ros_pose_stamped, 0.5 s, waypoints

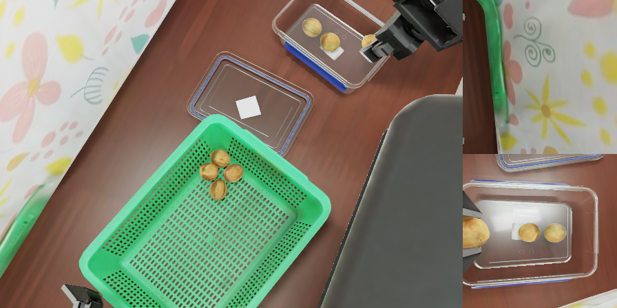R 109 -391 106, 25 -6 -97, -24 -97 0, 31. L 362 228 222, 81 -12 -57, -14 -99 0, 107. Camera 176 39 840, 10 -19 -98, -89 -45 0
right_pose: {position: {x: 0.1090, y: -0.3912, z: 0.1064}, orientation: {x: 0.984, y: -0.122, z: 0.127, w: 0.016}}
right_gripper: {position: 0.0314}
left_pose: {position: {x: 0.3618, y: 0.2285, z: 0.2216}, orientation: {x: 0.885, y: -0.062, z: 0.460, w: 0.034}}
left_gripper: {position: 0.1066}

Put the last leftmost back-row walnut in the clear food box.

right_pose: {position: {x: 0.1252, y: -0.3966, z: 0.0404}, orientation: {x: 0.984, y: -0.121, z: 0.129, w: 0.016}}
right_gripper: {position: 0.0104}
